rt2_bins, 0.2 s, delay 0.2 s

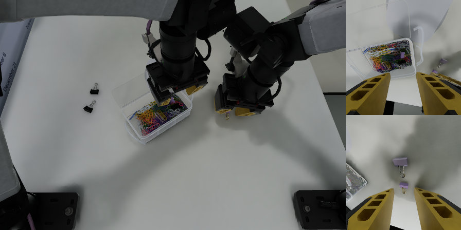R 221 -108 20, -2 24 -97, -1 -97 -24, 37. L 227 17 77, 0 -1 -100, 43 -90 0, 50. Camera -60 30 513, 48 -1 -88, -1 -100 0

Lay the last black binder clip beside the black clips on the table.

0 127 120 142 123 128 135 152 128 128 128 128 128 128 120
